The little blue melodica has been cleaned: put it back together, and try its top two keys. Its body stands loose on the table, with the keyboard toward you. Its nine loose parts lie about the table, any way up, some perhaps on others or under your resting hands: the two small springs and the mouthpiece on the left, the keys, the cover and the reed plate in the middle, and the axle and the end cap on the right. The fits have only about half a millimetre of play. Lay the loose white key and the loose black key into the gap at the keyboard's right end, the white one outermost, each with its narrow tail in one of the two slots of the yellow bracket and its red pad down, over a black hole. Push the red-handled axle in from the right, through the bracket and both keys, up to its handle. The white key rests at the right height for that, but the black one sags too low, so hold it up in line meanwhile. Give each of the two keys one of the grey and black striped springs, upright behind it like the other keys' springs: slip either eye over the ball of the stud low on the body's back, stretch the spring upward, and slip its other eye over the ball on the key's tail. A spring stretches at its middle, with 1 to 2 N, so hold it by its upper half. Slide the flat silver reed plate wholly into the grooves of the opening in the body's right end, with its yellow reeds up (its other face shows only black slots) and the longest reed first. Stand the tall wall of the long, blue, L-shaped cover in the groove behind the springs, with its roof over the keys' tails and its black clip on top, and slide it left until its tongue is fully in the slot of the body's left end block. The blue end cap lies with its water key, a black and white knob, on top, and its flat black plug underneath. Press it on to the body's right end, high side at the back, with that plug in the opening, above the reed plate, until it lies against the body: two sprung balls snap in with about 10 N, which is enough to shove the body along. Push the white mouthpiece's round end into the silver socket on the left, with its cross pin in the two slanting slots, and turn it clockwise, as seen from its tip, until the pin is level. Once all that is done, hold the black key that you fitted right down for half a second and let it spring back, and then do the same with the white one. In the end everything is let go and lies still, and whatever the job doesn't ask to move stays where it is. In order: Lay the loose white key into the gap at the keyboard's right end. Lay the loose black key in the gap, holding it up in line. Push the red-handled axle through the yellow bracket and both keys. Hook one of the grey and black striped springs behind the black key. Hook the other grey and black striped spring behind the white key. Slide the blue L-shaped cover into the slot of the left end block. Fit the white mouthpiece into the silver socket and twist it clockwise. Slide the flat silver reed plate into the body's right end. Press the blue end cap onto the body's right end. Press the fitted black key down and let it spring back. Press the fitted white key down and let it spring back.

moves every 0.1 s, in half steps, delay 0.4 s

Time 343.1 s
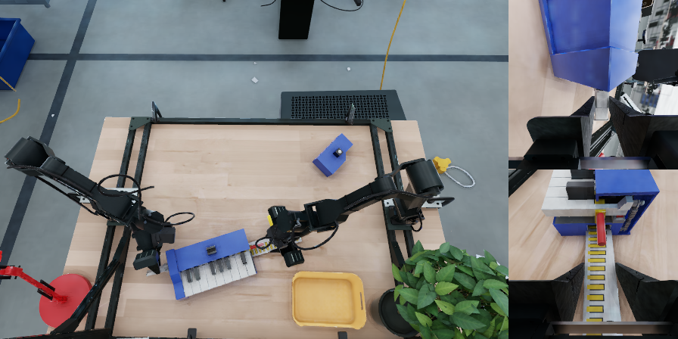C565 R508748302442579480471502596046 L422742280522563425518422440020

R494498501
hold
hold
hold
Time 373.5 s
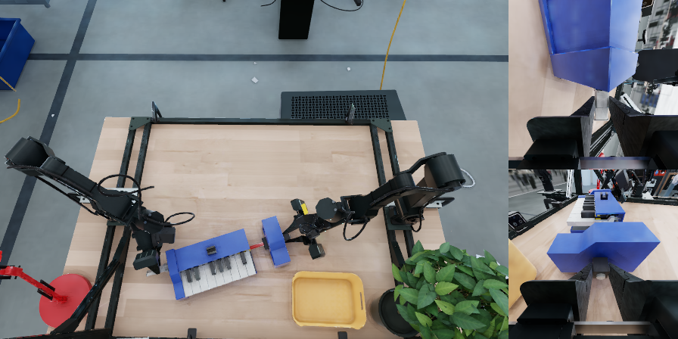C565 R520741305419553473470502595022 L422742280522563425518422440020

R486506493
R484510494
R486506497
R488502497
R488500497
R489500496
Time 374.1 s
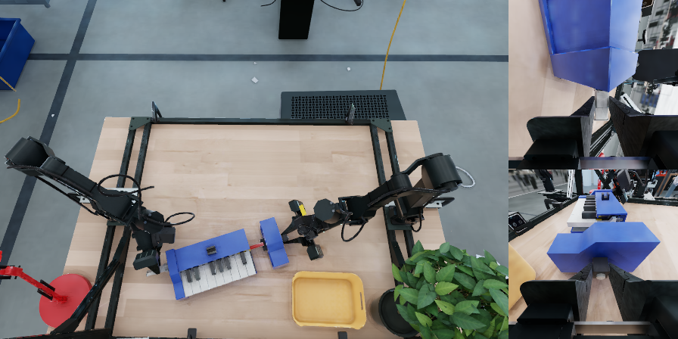C565 R518742304420553472469502595022 L422742280522563425518422440020

R490500498
R490500498
R490500498
R492500497
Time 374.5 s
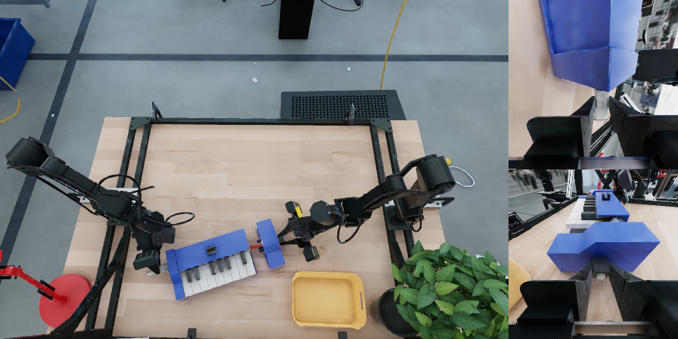C565 R516742303419552473469502595022 L422742280522563425518422440020

R493500499
R496502500
R496502500
R493502499
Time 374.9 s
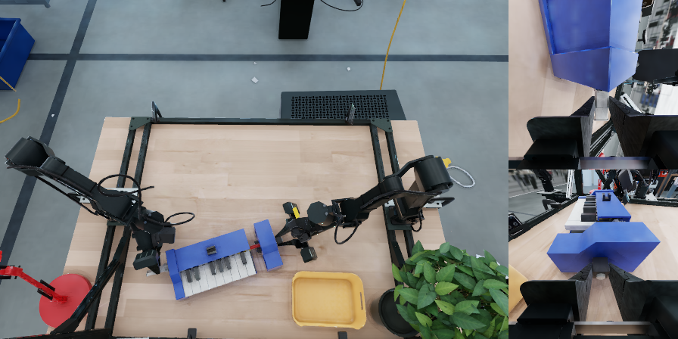C565 R514742302419553472469502595022 L422742280522563425518422440020

R493502499
R490500498
R492500497
R493500499
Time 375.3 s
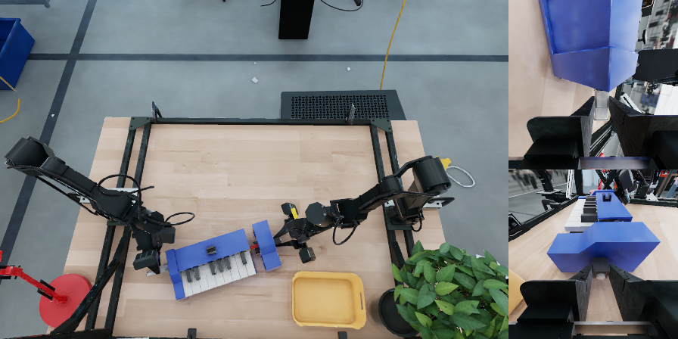C565 R513743302420553472469502595022 L422742280522563425518422440020

R493500499
hold
hold
hold
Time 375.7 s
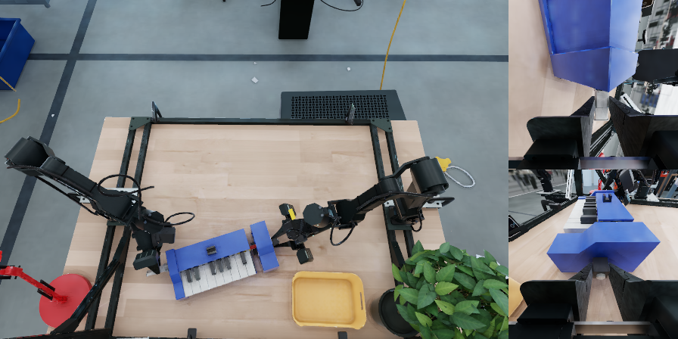C565 R511742301420553472469502595022 L422742280522563425518422440020

hold
R498502501
R493500499
R490502498
R492502497
R493500499
R492500497
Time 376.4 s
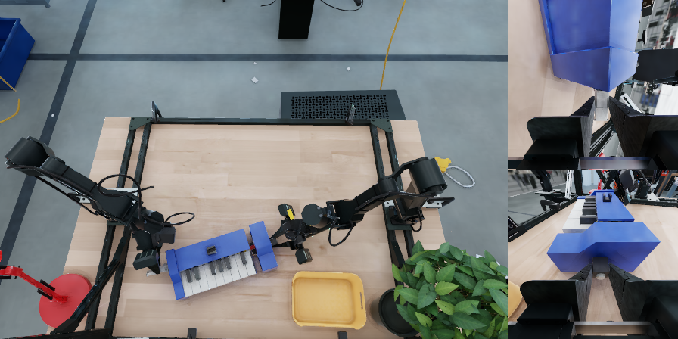C565 R510743301420553473469502595022 L422742280522563425518422440020

R495502498
hold
hold
hold
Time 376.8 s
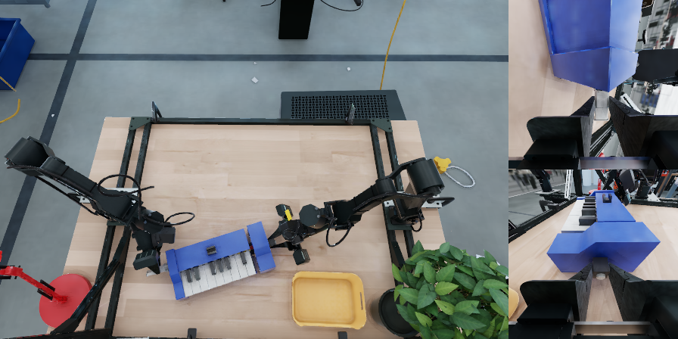C565 R509743301420553473469502595022 L422742280522563425518422440020

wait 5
R498500501
R495498498
R492498497
R490498498501500502490
R490500498
R492500497
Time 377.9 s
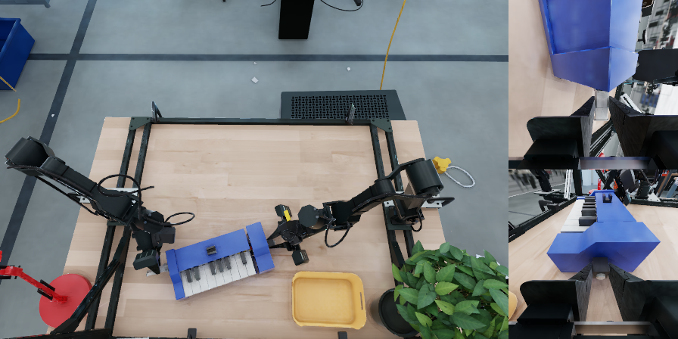C565 R508743301420553473469502595022 L422742280521563425518422440020

R495498498
hold
hold
R497498497
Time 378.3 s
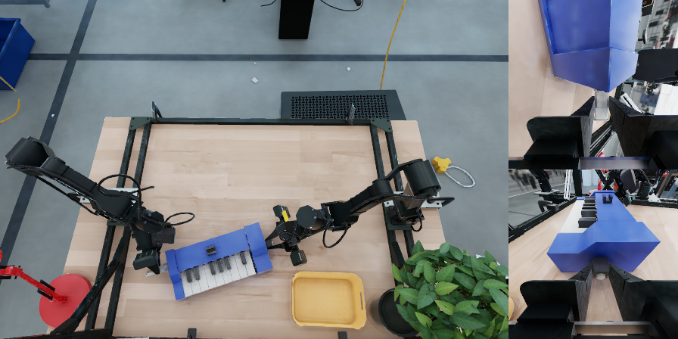C565 R507743300419553473469501595022 L421742280521563425518422440020

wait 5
R497498499
L501502502510498502490
R500498500 L503500501519498505490
L503500501530498509490
L503500501535498511490
L502502504538498512490
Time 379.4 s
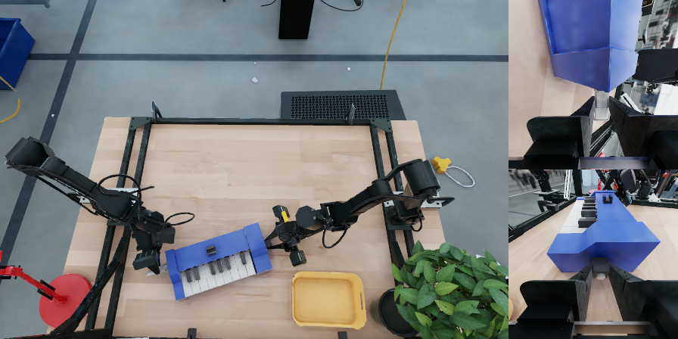C565 R507743300419553473469501595022 L421742280521564426518423439020

L502502504538498512490
L501502502538500512490
L502502504538498512490
L500502504538498512490
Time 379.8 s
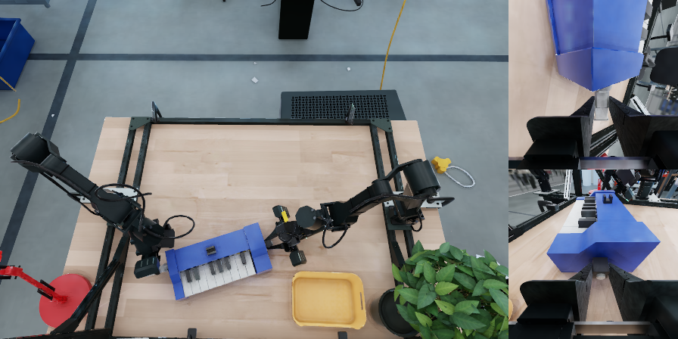C565 R507743300419553473469501595022 L421742281516581443523441423020

L500502504540498511490
L500502504538500512490
L500502504535500511490
L500502504531498511490
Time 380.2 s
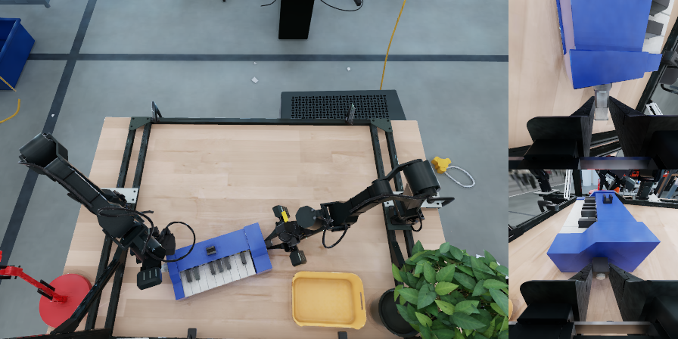C565 R507743300419553473469501595022 L421742281508594466528465410020

L502500504525498509490
L500500504520500507490
L500502504515500504490
L502502504509500501490
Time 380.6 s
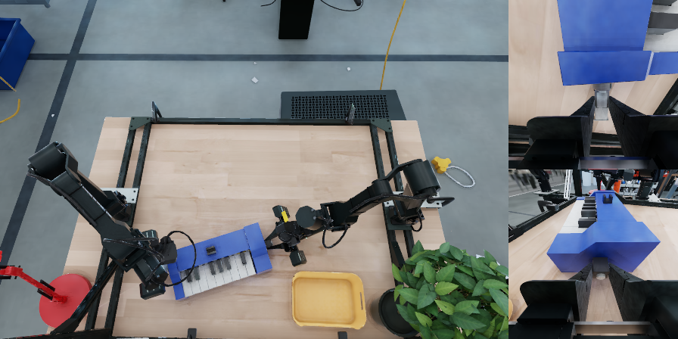C565 R507743300419553473469501595022 L421742282500599489529490405020

hold
hold
hold
hold
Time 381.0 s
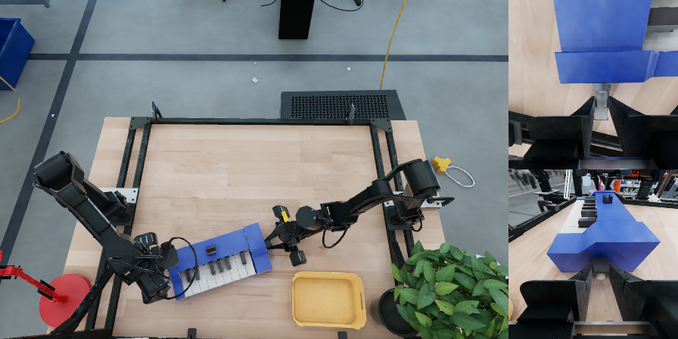C565 R507743300419553473469501595022 L421741282497600499529500404020

R499498498498500501515 L501500502500500500515
R498498501498500501515 L501500502500500500515
R500500500500500500512 L501500502502498499511
L496500500
hold
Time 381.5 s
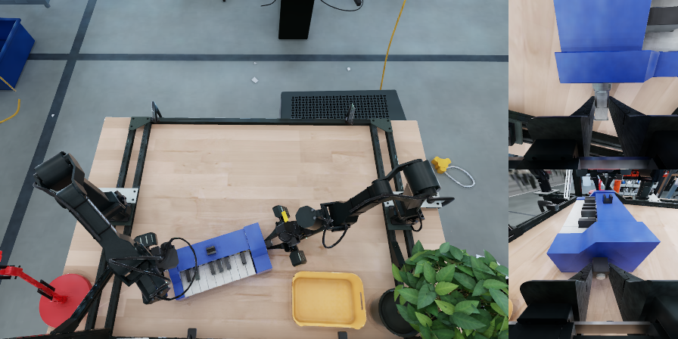C565 R506743300419552473469501595024 L421741282498600500529501404022

hold
hold
R505484502 L499480498
R510464502 L499458498
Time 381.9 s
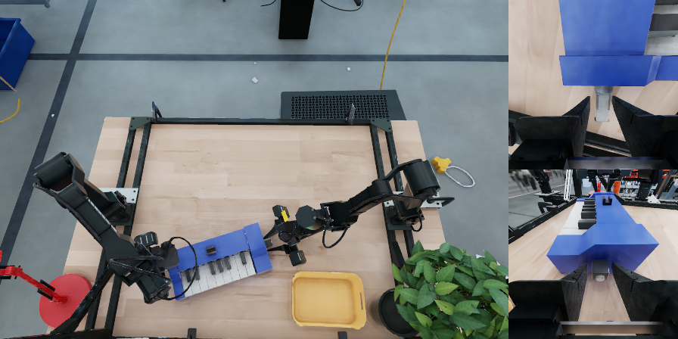C565 R506743300419552473469501595036 L421742283498600501531502405033

R514458503 L500446500500500500467
R512456503 L500448500500500500467
R509474501 L500468500500500500480
R503492501 L500490500
L500500500
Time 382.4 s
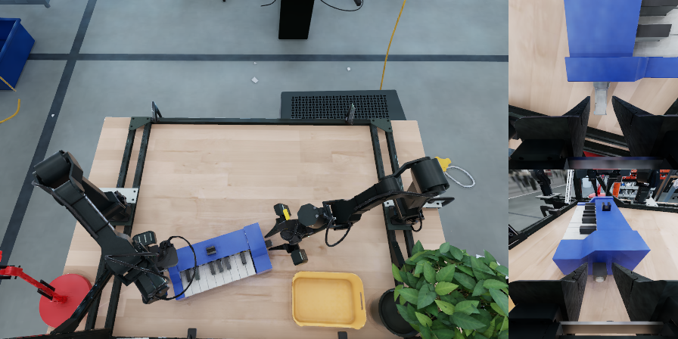C565 R508737300419552473469501595036 L421735283498600501530502405020

hold
hold
hold
hold
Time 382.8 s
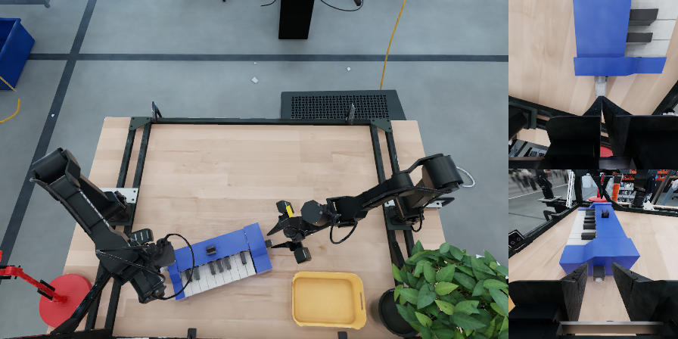C565 R509734301419552473469501595036 L421731282498600501530501405000

R501500502
R507498501501500493500
R516492502503502486500
R527490506503504481500
R533488506504502479500
R538484508505502476500
R543482508505504476500
R543484510504504479500
R536486508504502483500
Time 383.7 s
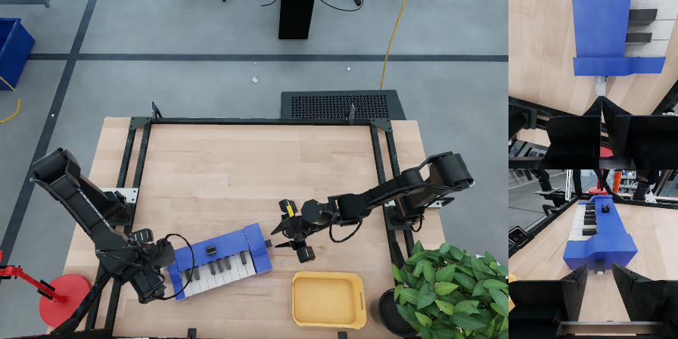C565 R513732302425562475471503596036 L421731282498600501530501405000

R522494506502502490500
R509494501
hold
hold
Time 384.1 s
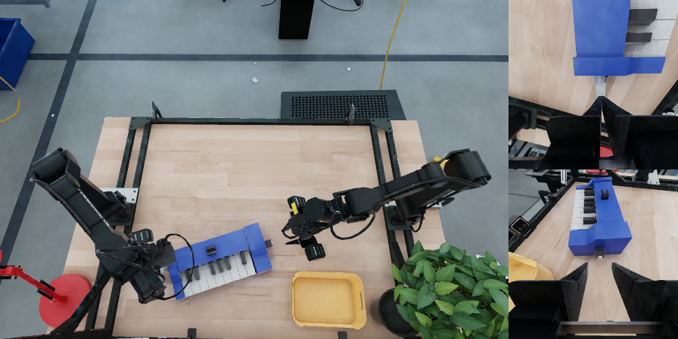C565 R522728303435573479473504596036 L421731282498600501530501405000

hold
hold
hold
hold
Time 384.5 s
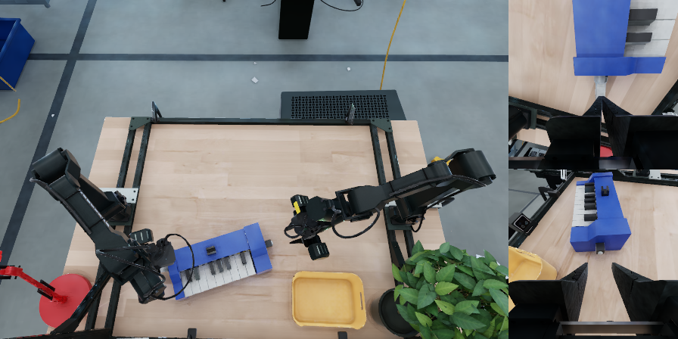C565 R523728303436574479473504596036 L421731282498600501530501405000

L512480502
L520460502
L516470502
L504490500
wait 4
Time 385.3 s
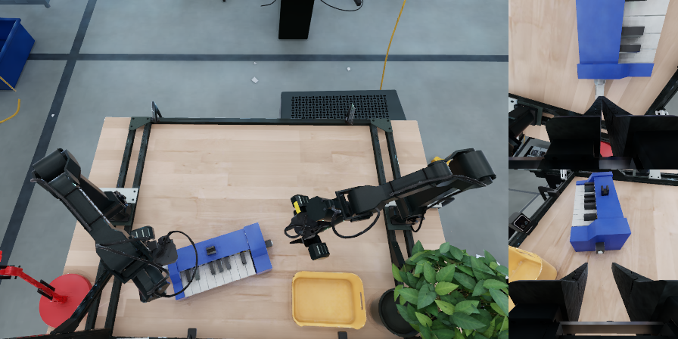C565 R523728303436574479473504596036 L424726283498600501530502405000

L517500495497498499500
L558498482494494496500
L614496473490486491500
L666500477486482487500
L698508496487478484500
L709514519488478481500
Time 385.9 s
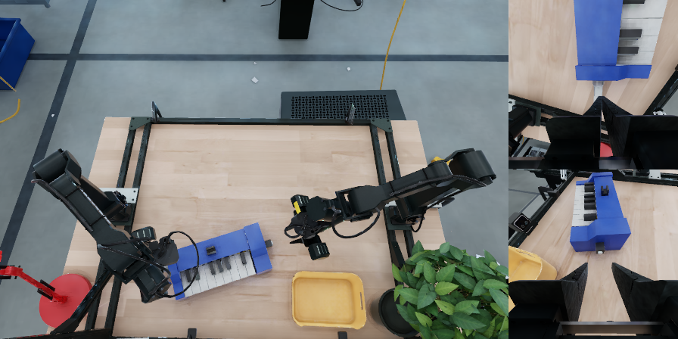C565 R523728303436574479473504596036 L428726281499600499532500405000

L694522541490480482500
L657522550491484484500
L597514539495490489500
L539506516498496496500
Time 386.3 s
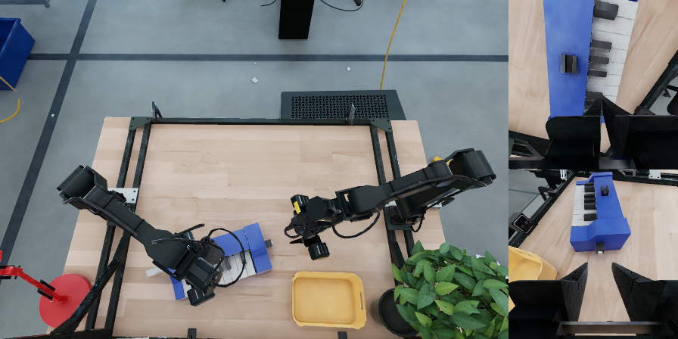C565 R523728303436574479473504596036 L465728280510599491545488412000

L507502501
hold
hold
hold
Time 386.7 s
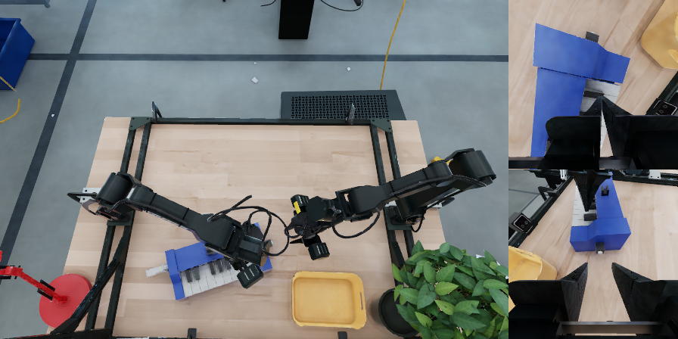C565 R523728303436574479473504596036 L487732287518598489551481416000

hold
L500506500
L499512498
L498516501
L500514500
L499510498
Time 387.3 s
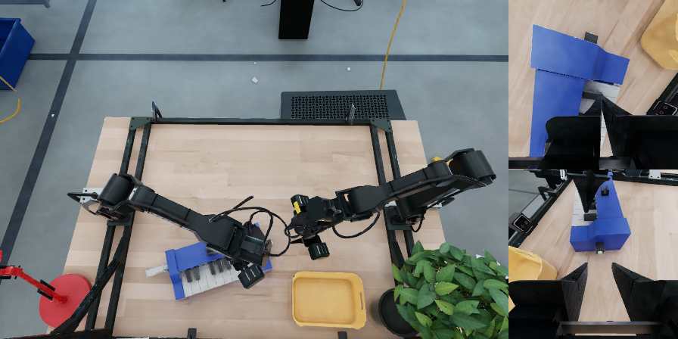C565 R523728303436574479473504596036 L487732287517598489551481416000

L500508500
L500510500
L499512498
L499510498
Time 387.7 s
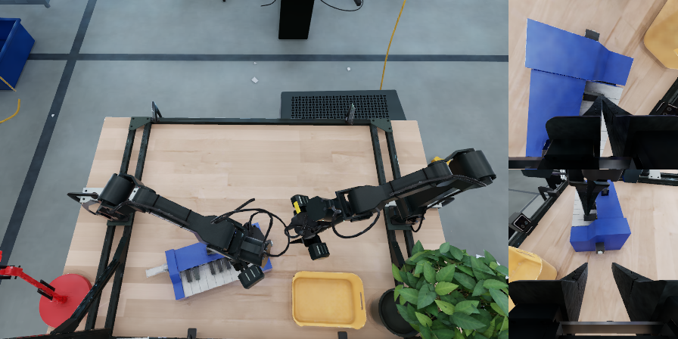C565 R523728303436574479473504596036 L487735287517598489550481416000

L500506500
L498504501
hold
L498504501
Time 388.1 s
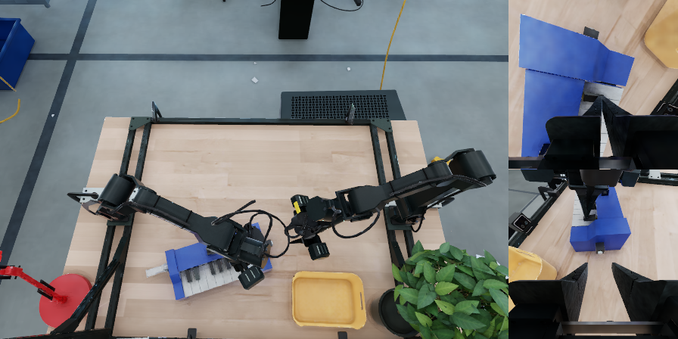C565 R523728303436574479473504596036 L487736287518598488550481416000

L498504501
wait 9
L497504499
L498504501
hold
L498494501
L499486503
L503482497
L511480489
L517488480
L522494475
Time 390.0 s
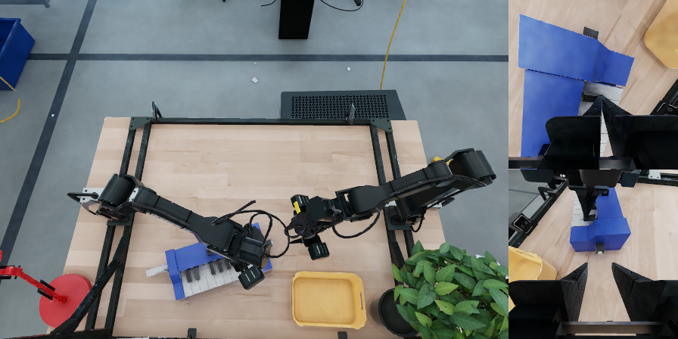C565 R523728303436574479473504596036 L487735287517598488550481416000

L520504476
L519510479
L512508488
L507510495
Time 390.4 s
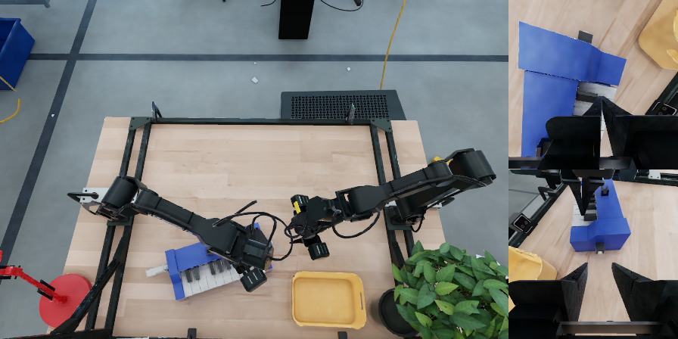C565 R523728303436574479473504596036 L489733284517598489550482416000

L502512499
L502514499
L502508499
L504506498
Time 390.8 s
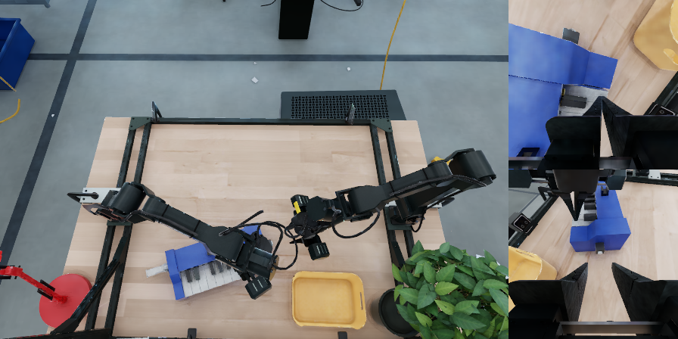C565 R523728303436574479473504596036 L491736281517598489550482416000

L502506499
L500506500
L502508499
L502510499
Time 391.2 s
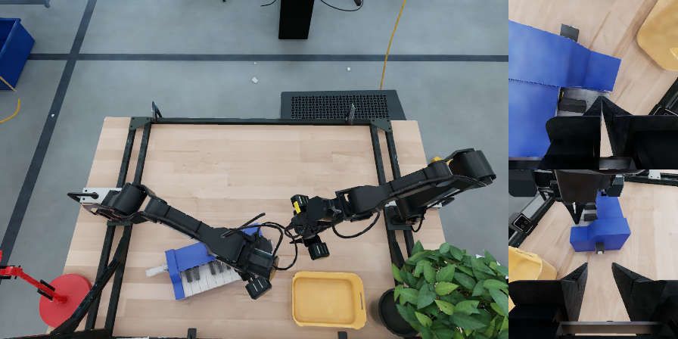C565 R523728303436574479473504596036 L491738281517598489550482416000

L503506501
L501504502
hold
hold
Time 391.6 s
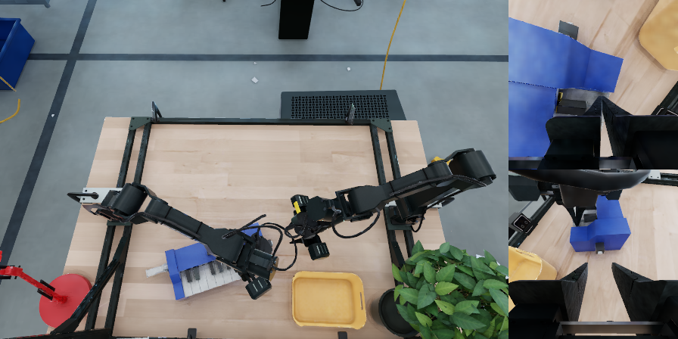C565 R523728303436574479473504596036 L492740281517598488550481416000

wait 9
L500492500
L500482500
L500474500
L500472500
L502472499
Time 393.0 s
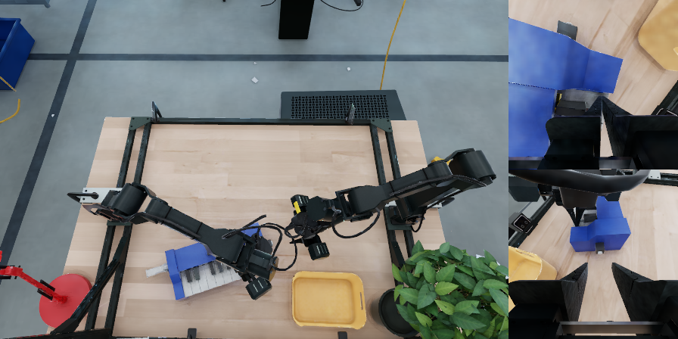C565 R523728303436574479473504596036 L492740281517598488550481416000

L502470499
L502466499499500498528
L500458500499500498528
L502450499499500498540
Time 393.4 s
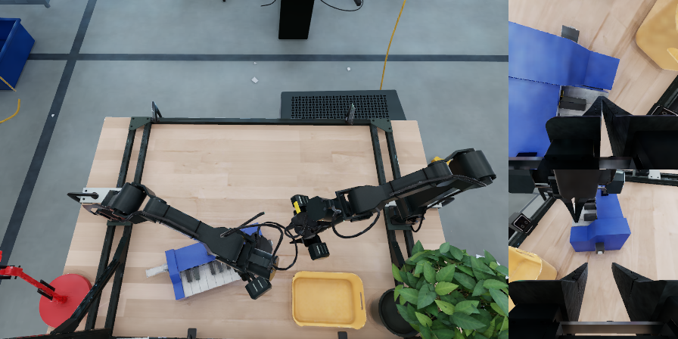C565 R523728303436574479473504596036 L491736281516598489550482416000

L501448502499498498526
L502466499499500498515
L503486501
L502496499
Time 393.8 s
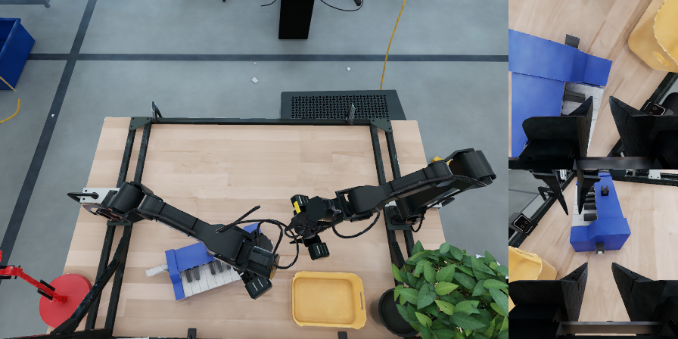C565 R523728303436574479473504596036 L491729281517598489550482416035

hold
L502494499
L503494501
hold
